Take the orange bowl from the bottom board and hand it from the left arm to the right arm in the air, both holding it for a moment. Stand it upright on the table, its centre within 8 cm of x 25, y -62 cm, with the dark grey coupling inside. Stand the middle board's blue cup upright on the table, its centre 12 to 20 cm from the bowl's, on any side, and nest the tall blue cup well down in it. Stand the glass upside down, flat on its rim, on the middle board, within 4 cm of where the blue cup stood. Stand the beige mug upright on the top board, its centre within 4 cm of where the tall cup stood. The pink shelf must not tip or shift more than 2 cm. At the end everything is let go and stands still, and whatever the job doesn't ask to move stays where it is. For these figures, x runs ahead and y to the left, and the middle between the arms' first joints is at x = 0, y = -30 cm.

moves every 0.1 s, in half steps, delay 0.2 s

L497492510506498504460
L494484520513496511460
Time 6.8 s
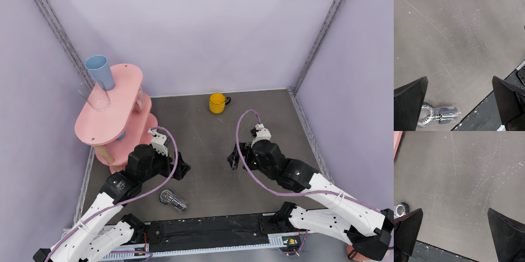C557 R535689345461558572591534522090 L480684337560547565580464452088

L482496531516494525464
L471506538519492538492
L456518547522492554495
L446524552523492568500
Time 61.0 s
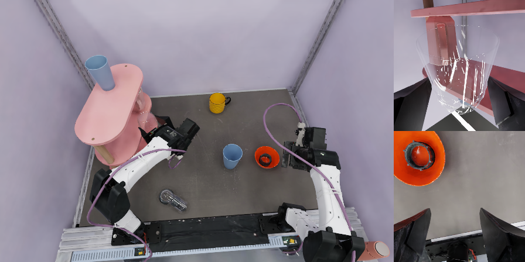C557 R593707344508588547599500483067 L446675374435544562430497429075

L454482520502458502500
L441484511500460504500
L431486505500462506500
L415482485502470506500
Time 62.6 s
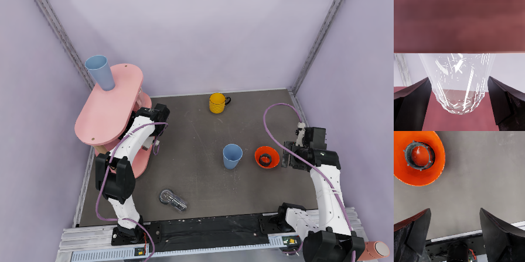C557 R593707344508588547599500483067 L411677374413543523473497404075

L504498502500502496500
L504498502
L504498502
hold
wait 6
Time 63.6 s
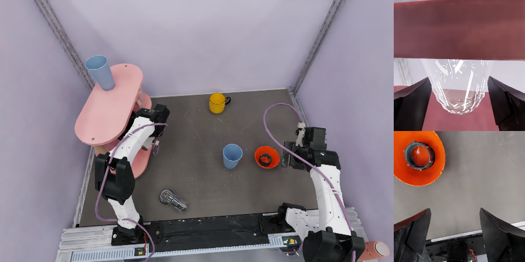C557 R593707344508588547599500483067 L411677374413542524473498404075

hold
hold
hold
hold
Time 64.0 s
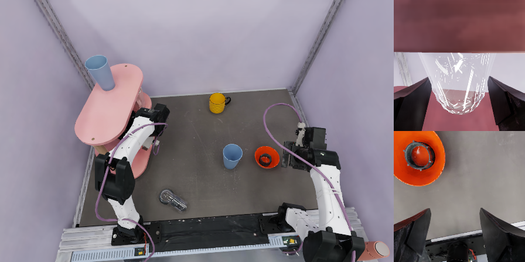C557 R593707344508588547599500483067 L411677375413543524472497404075

hold
L500500498502500498515
L500498498502500498515
L500498498502500498512
L498494498
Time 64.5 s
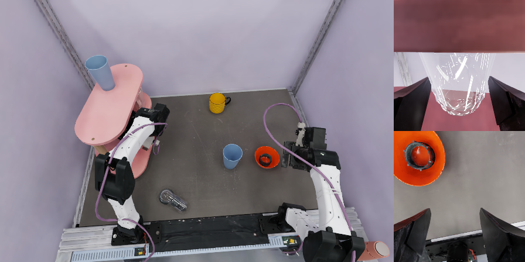C557 R593707344508588547599500483067 L411678375414544524472498404082

L498492498
L496492498
L503484486500500504500
L510478475498502504500
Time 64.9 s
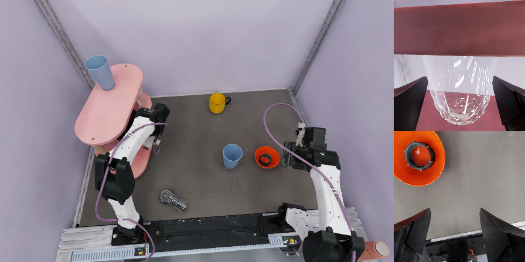C557 R593707344508588547599500483067 L411678375414546524472499404089

L533478466496508506500
L553480460494514506500
L593484461498530504500
L617490461498542502500
L628496456502550496500
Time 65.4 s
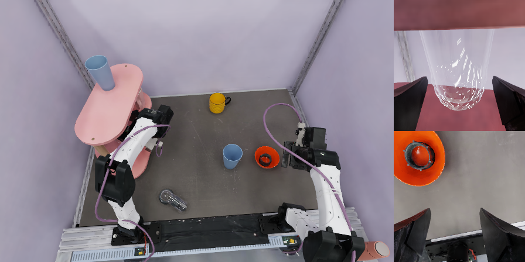C557 R593707344508588547599500483067 L417676373416546529467498406089

L628496454509552491500
L603490464524538476500
L582484474537524463500
L544466495550504446500
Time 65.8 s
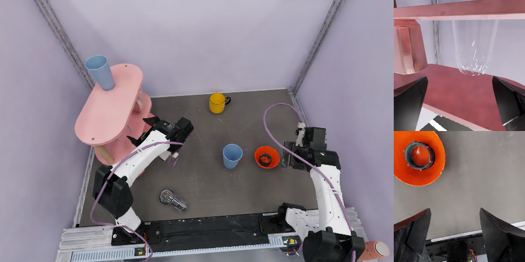C557 R593707344508588547599500483067 L438674367429548551443503418089

L519454508559490434500
L507450513560482426500
L503444514562480423500
L501442516562478421500
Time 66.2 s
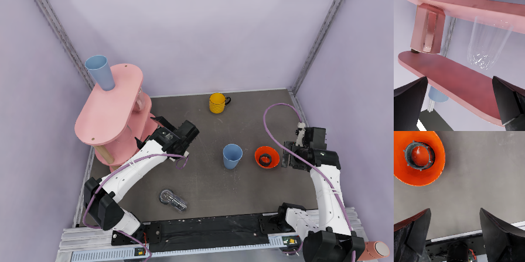C557 R593707344508588547599500483067 L445669365444551565443533425089

L499444518560478420500
L499444518559478418500
L500442520559478416500
L498440520559478414500
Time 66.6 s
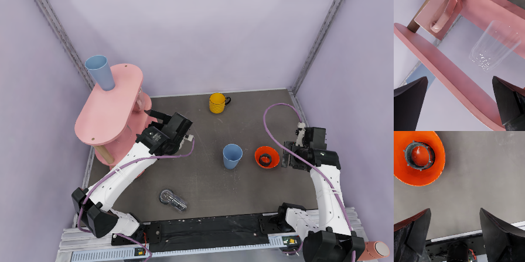C557 R593707344508588547599500483067 L445661367456550575466568435089

L496438522559478414500
L494436522559478412500
L494434524559478412500
L494432524559480410500
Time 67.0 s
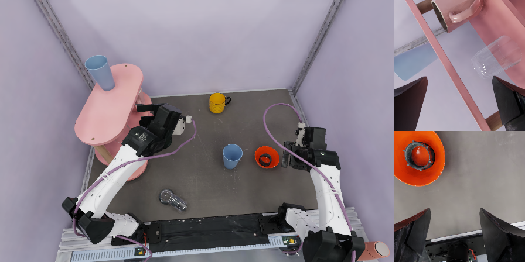C557 R593707344508588547599500483067 L444653368466545582500588452089

L494430526559480410500
L492428525559482410500
L490424525561482411500
L486422525561484409500
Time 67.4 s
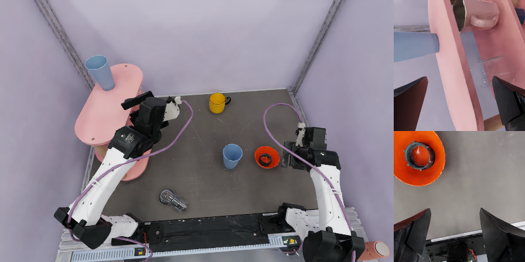C557 R593707344508588547599500483067 L441645370472536589536590475089

L482420527561484409500
L474416528563484409500
L470416530563484411500
L465424537563484413500
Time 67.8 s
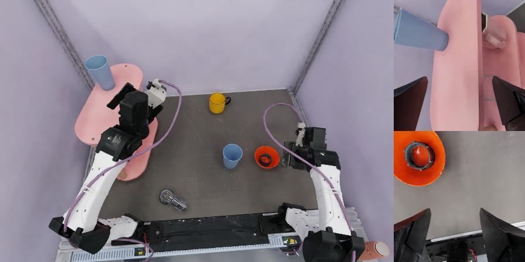C557 R593707344508588547599500483067 L436637373474525593568574499089

L462430547561484414500
L454438555561484416500
L449442562558484420500
L449448568553486432500
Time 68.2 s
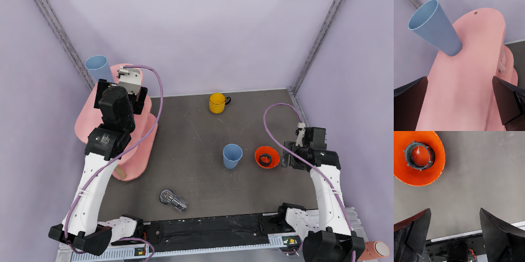C557 R593707344508588547599500483067 L428630376469512594587543523089

L450454572547486443500
L454466569537484461500
L455474561528480472500
L470480552521484484500
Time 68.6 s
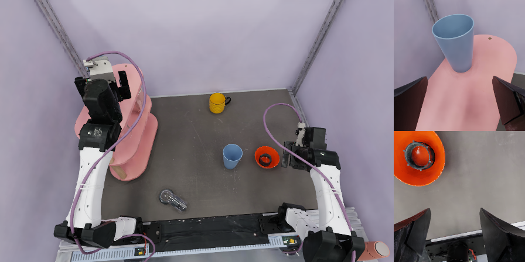C557 R593707344508588547599500483067 L418625383460503592591511539089

L478484544517486489500
L485486533513490493500
L488486523513492493500
L495494514506496494500
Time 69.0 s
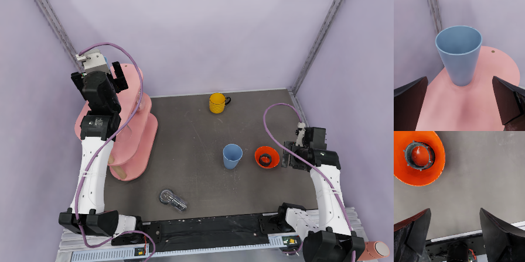C557 R593707344508588547599500483067 L414624389456501590590504544089

L503508508502498494500
L501506508
L501506508
L497506508502496496500
L499506508502496496500
L497506508502496496500
L497506508502496496500
L497506508502496496500
L497506508502496496500
L497506508502496496500
L499506508
L499506508
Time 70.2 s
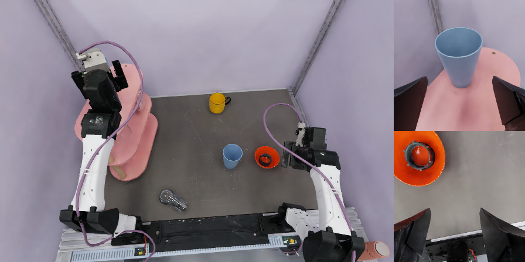C557 R593707344508588547599500483067 L414624390455501589589504545089

L501506508
L503506510
L503506510
L498500522504500498500
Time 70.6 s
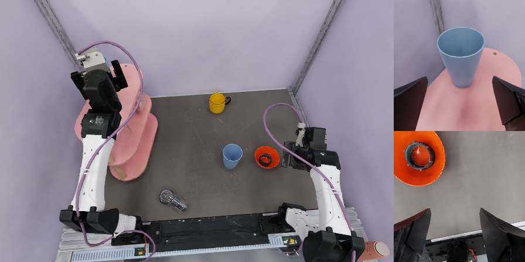C557 R593707344508588547599500483067 L413624390453501588588503547089

L491496533506500496500
L482494547508496497500
L478488554508494499500
L465486559508492499500
L461486563506490498500
L459492557504490498500
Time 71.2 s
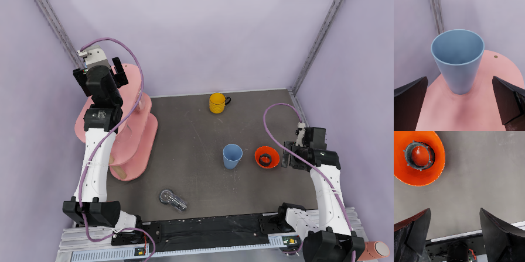C557 R593707344508588547599500483067 L412626396452502588588502548089

L464500553502490498500
L473504538500494500500
L478500528502494500500
L483496517
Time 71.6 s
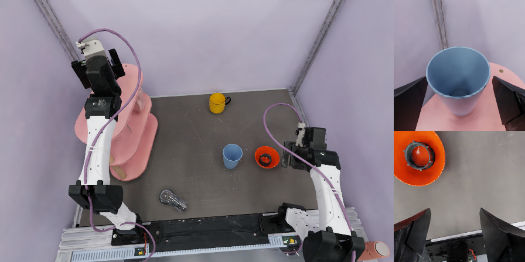C557 R593707344508588547599500483067 L407626405448502585585502552089

L485492509
L496488504502500500500
L504486498504502500500
L506490498
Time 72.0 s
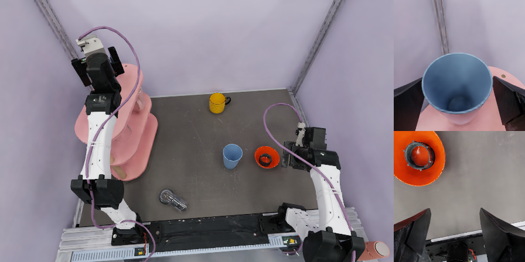C557 R593707344508588547599500483067 L405626407447502585585502553089

L504496500
hold
L500496500
L500496500
L500496500
L500496500
L500496500
L500496500
L500496500
L500496500
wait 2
L502496500500500500460
L502496500500500500460
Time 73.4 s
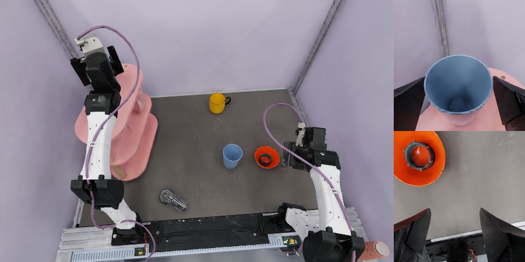C557 R593707344508588547599500483067 L405625407447501585585501553089

L502498498500500500460
L500496498500500500460
L500498498500500500460
L498498498500500500460
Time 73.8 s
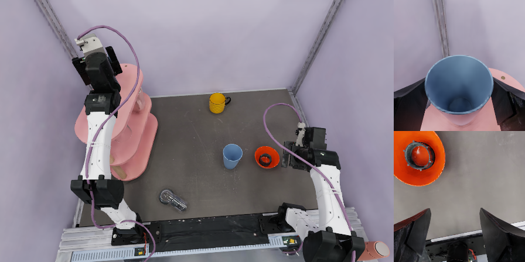C557 R593707344508588547599500483067 L405625407447501585585501553078

L503480490504500500490
L507460483508500499490
L519444465508500499490
L528428450510502499490
L565450445504510498490
L591476441496514498490
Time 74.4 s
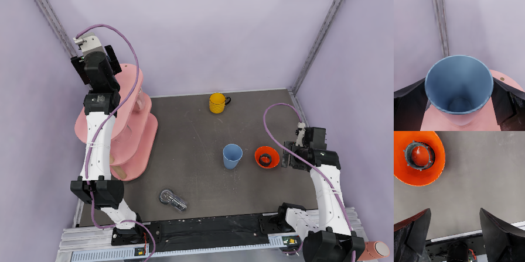C557 R593707344508588547599500483067 L406622406447499585585500553078

L623478435500524498490
L641480437506532496490
L657496444506540496490
L666504451506548496490
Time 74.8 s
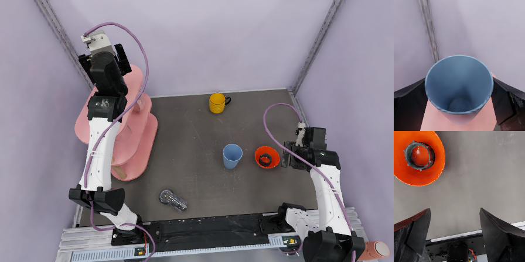C557 R593707344508588547599500483067 L421617400456498590590499544078

L668514457508550497490
L666522461508550497490
L661530463508550497490
L662530461508552497490
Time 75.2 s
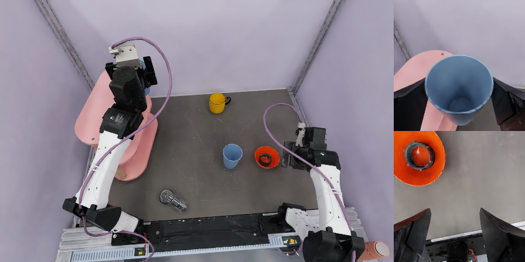C557 R593707344508588547599500483067 L447620392479498598598499521078

L658532458508552495490
L658534456510552495490
L662550459508552497490
L667564465506552496490
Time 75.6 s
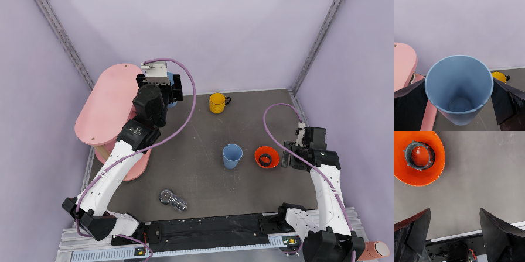C557 R593707344508588547599500483067 L472629387504499600600499496078

L666568461506552496490
L662566459506550496490
L660570454506550496490
L658574450506550496490
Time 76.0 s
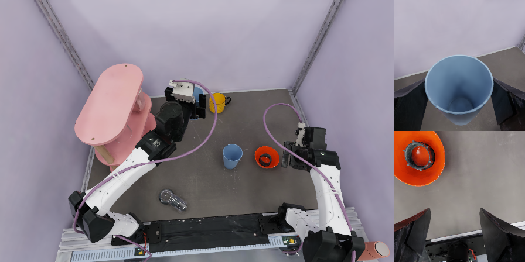C557 R593707344508588547599500483067 L496641380529499596596500471078

L653578446506550496490
L647578441508550495490
L635582442508546495490
L623584443509544493490
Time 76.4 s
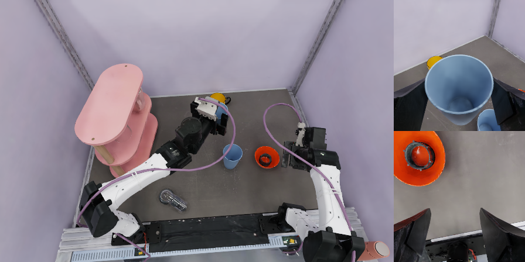C557 R593707344508588547599500483067 L518654373551500586586500449078

L598582452506536494490
L577576460506528494490
L550558472504518494490
L532542480504512494490
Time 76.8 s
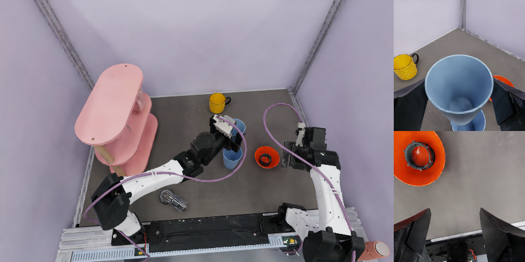C557 R593707344508588547599500483067 L534670365566500575575500434078

L519526487504508496490
L515514489504506496490
L506506500502500498490
L497502510500494502490
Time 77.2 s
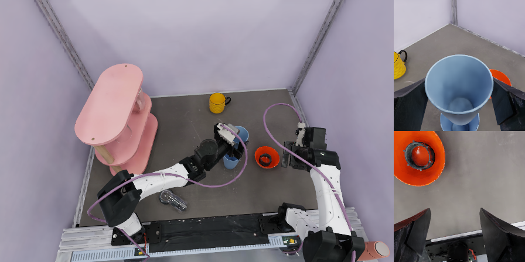C557 R593707344508588547599500483067 L537678363570500572572500430078

L497506510500494504490
L499506508
L502506506
L502506506
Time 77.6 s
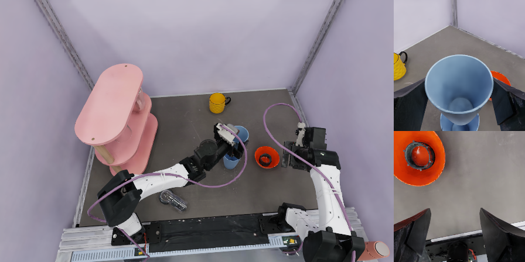C557 R593707344508588547599500483067 L537677363569498572572499431078

L502506504
L502506504
L502506504
L502506504
L504506504
L504506504
L504504504
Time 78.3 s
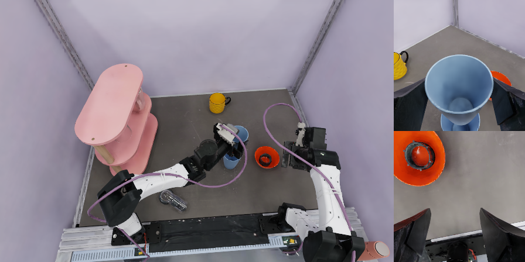C557 R593707344508588547599500483067 L537677363569499573573500431078

L504502502
L504500502
L504498502
L504500502
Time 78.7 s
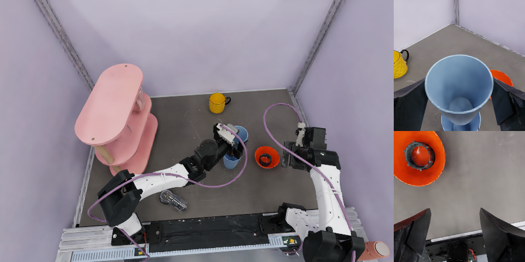C557 R593707344508588547599500483067 L537678364568500573573500432078

L504498502
L504498502
L504498502
L506514500500502502490
L506530498498504504490
L504542496498502502490
L500550494500502500490
L496564494
L497574492502502496490
L499578492502502494490
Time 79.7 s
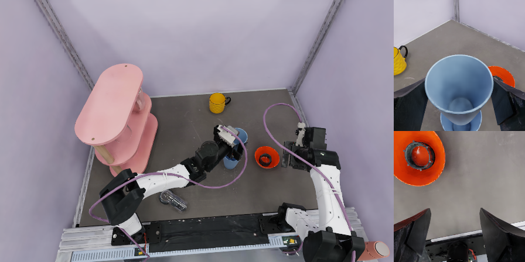C557 R593707344508588547599500483067 L537683364568502573573500432078

L498580494505502492490
L498578494502502494490
L498574494502502496490
L497562492500502498490
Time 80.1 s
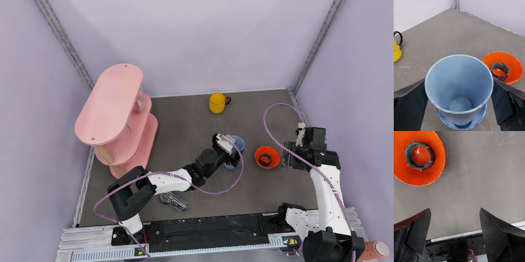C557 R593707344508588547599500483067 L536698363568505573573501432078

L495552492500502498490
L495542492500502500490
L493548491496502504490
L496520496498500502490
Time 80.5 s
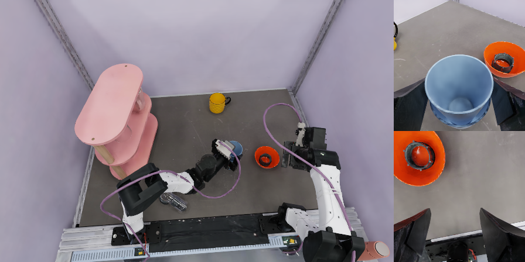C557 R593707344508588547599500483067 L536706363568504573573501432078

L500496502502500498490
L500496500
hold
hold
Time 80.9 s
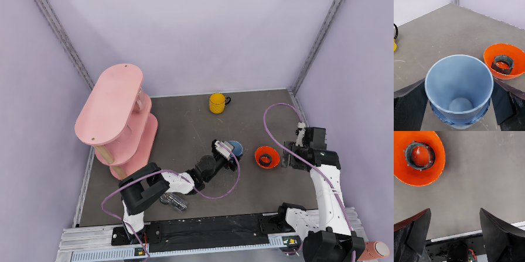C557 R593707344508588547599500483067 L536706363568502573573500432078

hold
L500498500500500500514
L500498500500500500512
L500498500500500500511
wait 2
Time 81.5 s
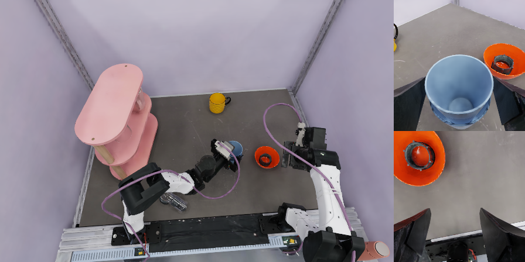C557 R593707344508588547599500483067 L536706363568502573573500432088

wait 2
L502490498
L502482494498502502500
L495462492498500506500
L489440487500498506500
L450420492504488506500
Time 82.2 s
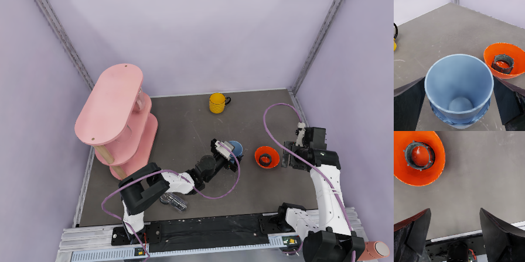C557 R593707344508588547599500483067 L536707363568503573573501432089

L418414498505478508500
L384410515514460505500
L361420529518448501500
L342452550520434504500
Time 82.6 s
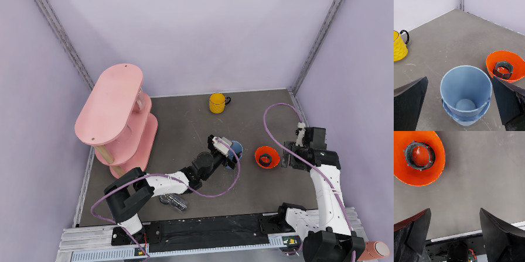C557 R593707344508588547599500483067 L530693362565501576576502435089

L328476567518424505500
L325504577515420507500
L327516579513418509500
L330500573516420503500
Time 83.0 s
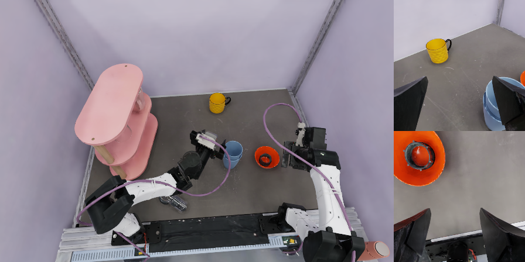C557 R593707344508588547599500483067 L510683368541492591591507460089

L334490571516420499500
L332484565516424495500
L333478559519424493500
L333478551517428493500
